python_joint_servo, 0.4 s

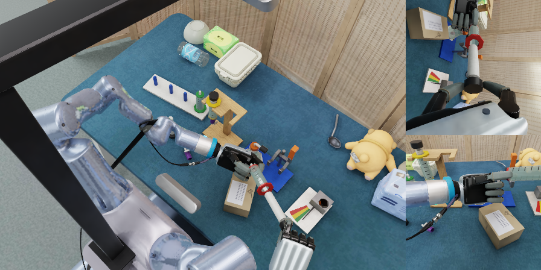R joints -15 -103 27 -63 -139 109 2, 245 -265 256, 78 48 -39, 38 13 92, 29, tips 3 73 131, 5 126 139, -7 87 84, -25 86 81, -44 91 80. L joints -49 -107 -25 -65 -54 -31 51, 337 -99 194, -30 -81 51, 68 -56 -48, 29, tips -1 68 136, 1 121 144, 11 83 87, 29 84 82, 48 90 80. Camera -112 -302 1196, 38 34 -86, 67 -74 0
right.servo_j([-0.270, -1.800, 0.470, -1.104, -2.422, 1.899, 0.037])
right.gripper.move(0.029)
right.move_thumb(0.003, 0.073, 0.131)
right.move_index(0.005, 0.126, 0.139)
right.move_middle(-0.007, 0.087, 0.084)
right.move_ring(-0.025, 0.086, 0.081)
right.move_little(-0.044, 0.091, 0.080)
left.servo_j([-0.861, -1.868, -0.429, -1.127, -0.948, -0.538, 0.889])
left.gripper.move(0.029)
left.move_thumb(-0.001, 0.068, 0.136)
left.move_index(0.001, 0.121, 0.144)
left.move_middle(0.011, 0.083, 0.087)
left.move_ring(0.029, 0.084, 0.082)
left.move_little(0.048, 0.090, 0.080)

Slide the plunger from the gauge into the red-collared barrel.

right.servo_j([-0.267, -1.826, 0.470, -1.105, -2.432, 1.889, 0.010])
right.gripper.move(0.000)
right.move_index(0.005, 0.125, 0.138)
left.servo_j([-0.860, -1.865, -0.431, -1.128, -0.949, -0.538, 0.888])
left.gripper.move(0.000)
left.move_index(0.001, 0.120, 0.144)
